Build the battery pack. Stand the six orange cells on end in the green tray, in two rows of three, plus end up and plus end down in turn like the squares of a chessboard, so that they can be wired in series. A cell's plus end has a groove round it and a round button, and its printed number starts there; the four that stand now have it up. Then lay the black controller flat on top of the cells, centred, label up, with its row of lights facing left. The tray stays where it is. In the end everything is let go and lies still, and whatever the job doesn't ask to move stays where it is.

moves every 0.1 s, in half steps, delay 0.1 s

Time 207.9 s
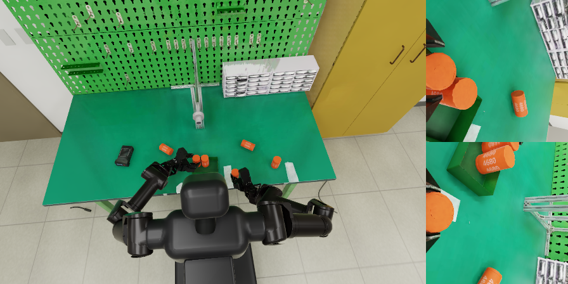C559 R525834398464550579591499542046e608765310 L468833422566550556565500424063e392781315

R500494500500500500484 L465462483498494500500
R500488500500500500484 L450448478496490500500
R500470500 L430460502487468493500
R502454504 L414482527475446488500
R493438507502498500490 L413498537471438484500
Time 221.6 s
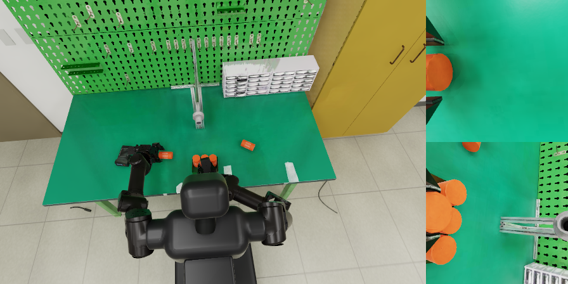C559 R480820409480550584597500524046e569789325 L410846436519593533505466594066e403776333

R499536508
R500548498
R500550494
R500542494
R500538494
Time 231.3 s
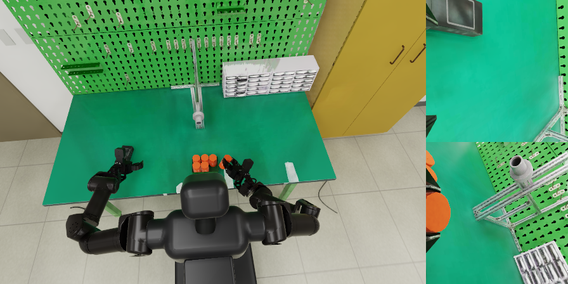C559 R512818413455522586585541534046e597776314 L372828420512564576599496487104e367759299

R444498467535450461490 L393502531487480507500
R447500480531458466490 L411508533490482505500
R446498492526466472490 L427510532492484503500
R457500507515480483490 L460514525494492502500
R467496513508490495490 L478512520
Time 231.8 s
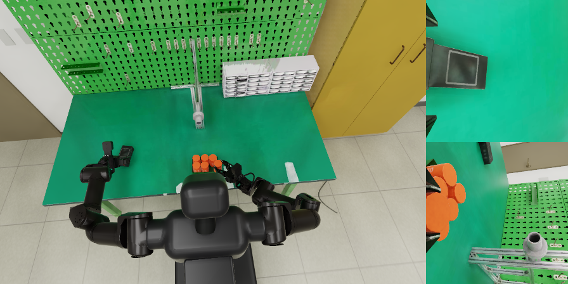C559 R498819406431518570571503570046e598773319 L349831427498572570600500502104e369759311

R483498511504496498490 L493506511
R494498504 L498502504
hold
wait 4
R496500504 L500506502
R491500507 L500510506
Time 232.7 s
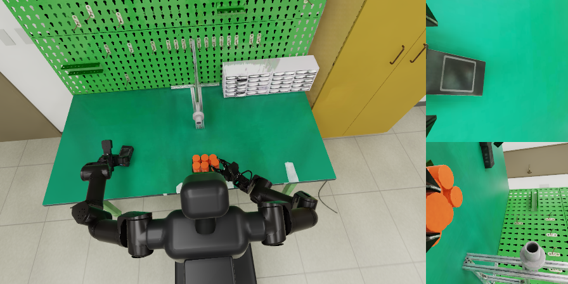C559 R495818408429518568569500572046e596774322 L348832429498572569600500503104e372760315

R485506517 L501522514
R480512522 L500532522
R487526515 L504538526
R494538505 L502538526
R500546500 L508536525
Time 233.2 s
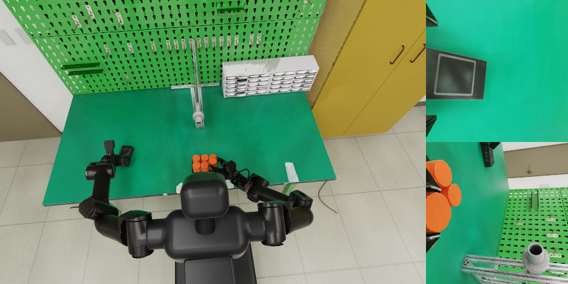C559 R491822411429517568569500573046e592777324 L347839433498572569600501503104e376762321

R500548498 L514536521
R500542498 L525524512
R500536498 L530512502
R498524498 L522504496
R498518498 L512502495
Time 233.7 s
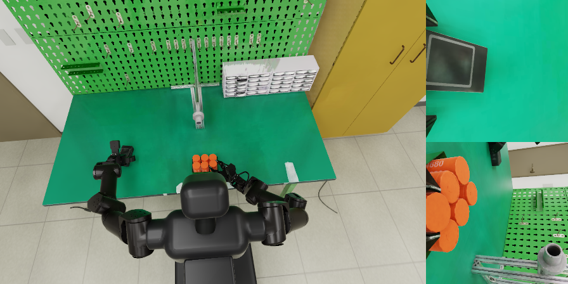C559 R492831412429518568569500572046e587780323 L353845436498572569600501503104e382765327

R498508498 L502500496
R500504498
hold
hold
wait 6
L498500502500502500490
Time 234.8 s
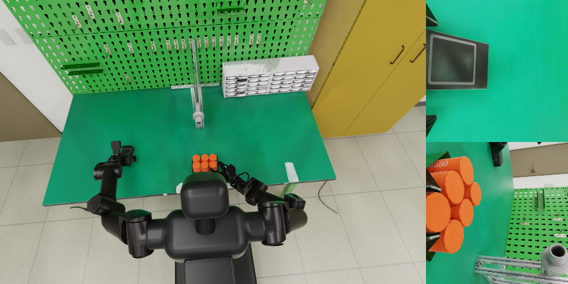C559 R491832411429518568569500572046e586781323 L354846436498572569600500503104e381765326

L494500505500504500490
L489500511500510500492
L491500517500514500500
L489498515500510500500
L495496514500506500500
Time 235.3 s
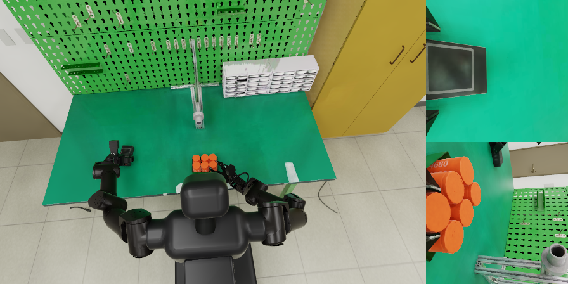C559 R491832411429518568569500572046e586781323 L351846437503572569600500496094e384763330

L499498508
L505498506
L506500502
L506500502
L506500502
L504502500
L504500500
hold
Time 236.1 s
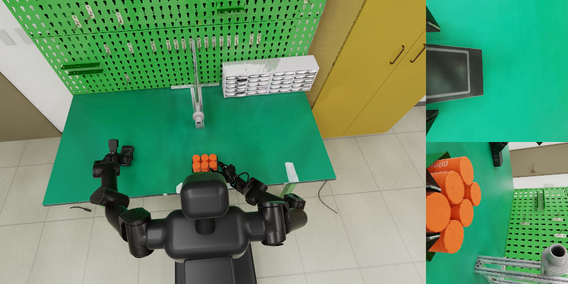C559 R491832411429518568569500572046e586781323 L350845438504572569600500494094e386761334

hold
hold
hold
R500500500500498500524 L498500500500500500460
R500500500500498500524 L498500500500500500460
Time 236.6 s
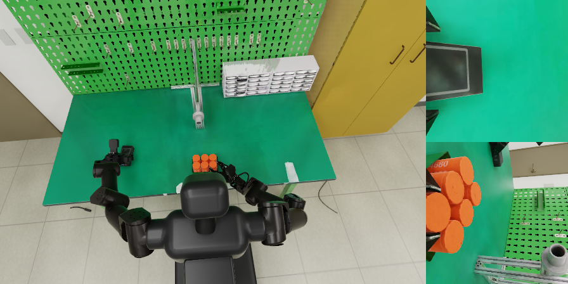C559 R491832411428518568569500573048e586781323 L351845438504572569600500494089e385762334

R504498498500500500519 L500500502502500500470
R506496496500500500506 L502500502502500500485
R513490491 L502488500500500500485
R517486485 L502478500500500500485
R524482478 L504446502502502500490
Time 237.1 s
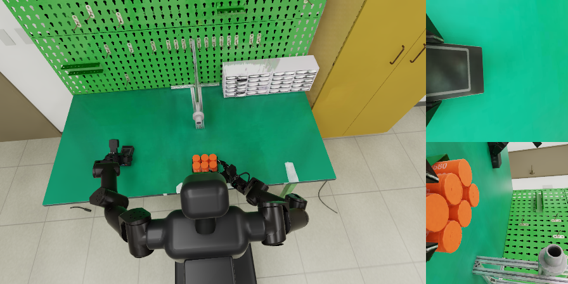C559 R493831410428517567568500573069e588780322 L351845438504573568600500494071e384761332

R528478474498502500500 L508422503502504500490
R534480473 L552422496504524500490
R536482475 L597436486504538500490
R542486477 L624456478502546500490
R544488479 L624466476500546500490
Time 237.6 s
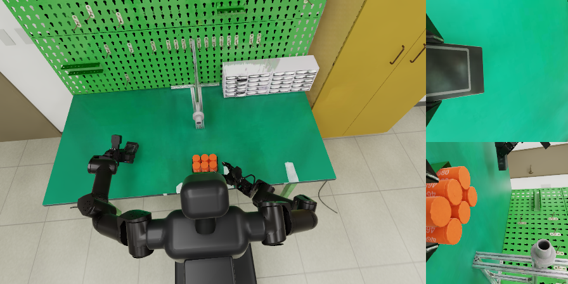C559 R500825404429517568569500572069e597775318 L365830435517573567597500476071e374759321

R544490479 L622472476500546500490
R544490479 L622472478502546500490
R544492477 L624472480502546500490
R544494479 L626472480502546500490
R540496481 L626468482504546500490
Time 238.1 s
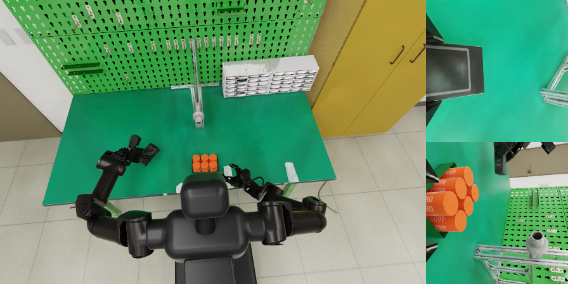C559 R511822400429517568569500572069e604768315 L397825428542573553579499439071e371757318

R533494485 L626466482504546498490
R523498488 L630468482502546498490
R515498493 L632468483502546498490
R506500496 L632466483504546498490e529514536
L632466483504546498490e535516541
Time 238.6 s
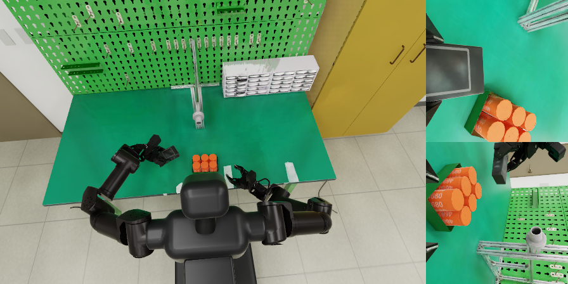C559 R517821397429518568569500572069e608764312 L428820421559574532548499412071e375757323

L636470483502544496490
L638474485502542496490
L635482487502538498490
L635490489502534498490
L621500494502524498490
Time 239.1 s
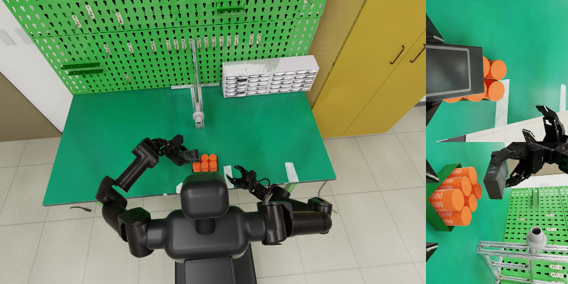C559 R517821397429518568569500572069e608764312 L461817416568573509514499401071e386761334

L604506498502516498490
L568508501502508498490
L544504504
L518500505
L510496503
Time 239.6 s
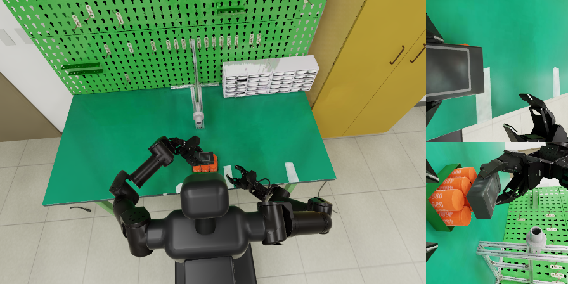C559 R517821397429518568569500572069e608764312 L479819415569573503504500400071e396763341

L504494504
L504494504
L504494504
L502494502
L502496502
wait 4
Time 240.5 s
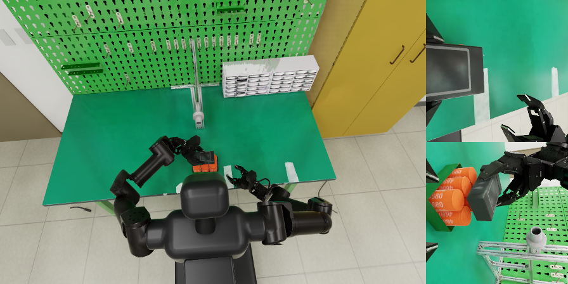C559 R517821397429518568569500572069e608764312 L480819415569572503504500400071e397764342

L502504500
L504508500
L506516498
L508524497
L506528495
L504524494
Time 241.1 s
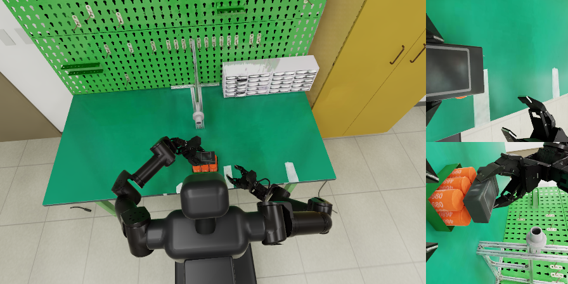C559 R517821397429518568569500572069e608764312 L481821416569572503504501400071e398764342

L502518496
L502514496498502502490
L500508498
L500504498
hold
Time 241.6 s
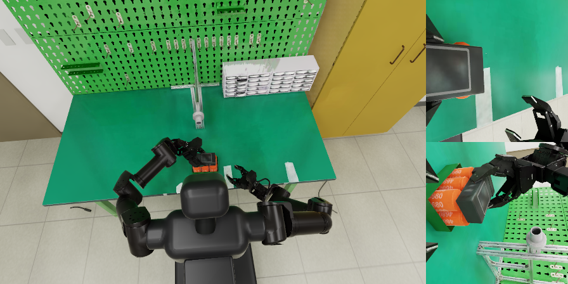C559 R517821397429518568569500572069e608764312 L481824416569573502504500400071e400765342

L500504498
L500504498
hold
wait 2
L500500498500500500524
L500500498500500500524
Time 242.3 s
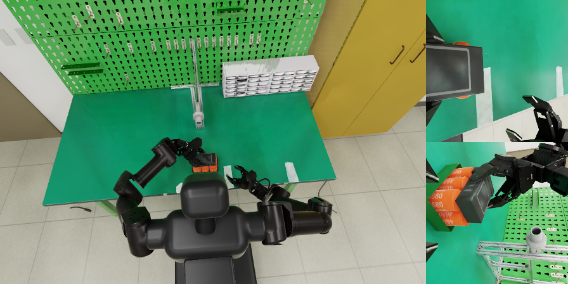C559 R517821397429518568569500572069e608764312 L482824415569573502503500400072e400765342

L498494500500500500520
L494488502500498500506
L488466501
L482452503
L466436497
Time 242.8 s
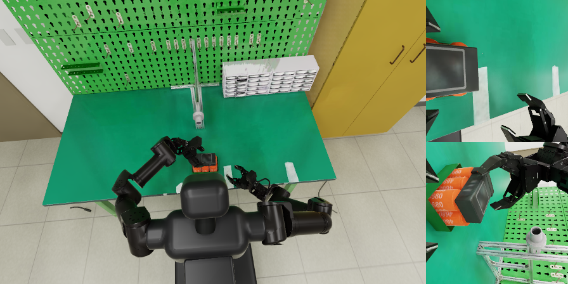C559 R517821397429518568569500572069e608764312 L481819415569572502503500400094e397764342

L451432490
L441448485
L441464481
L455484484
L469494489
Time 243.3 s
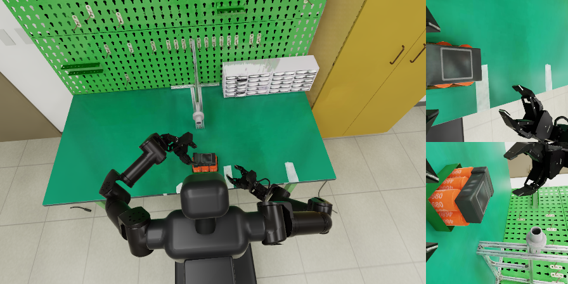C559 R517821397429518568569500572069e608764312 L470806412569572503503501400094e388758339

L485500493
L492502497
L496504498
L496504498
L496504498
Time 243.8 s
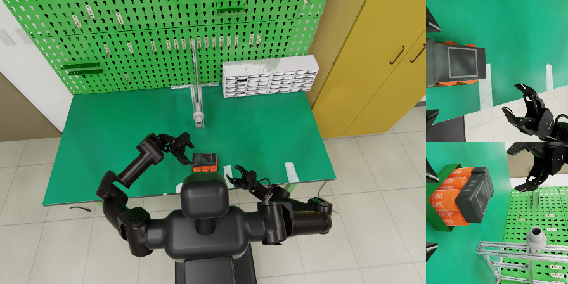C559 R517821397429518568569500572069e608764312 L468805411569572503504501400094e386758337

L496504498
L496502500
hold
hold
hold
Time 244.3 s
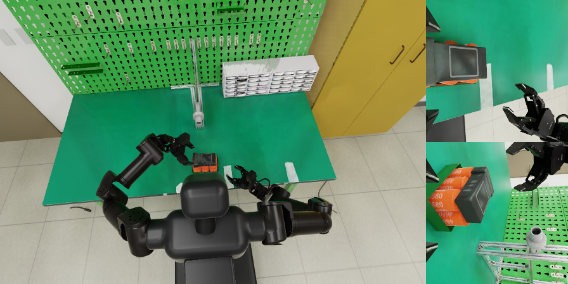C559 R517821397429518568569500572069e608764312 L468805411569573503504500400094e385758337

hold
hold
hold
hold
hold
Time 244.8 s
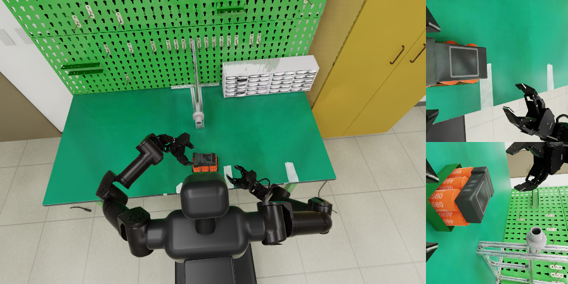C559 R517821397429518568569500572069e608764312 L468805411569573503504500400094e385758337

done
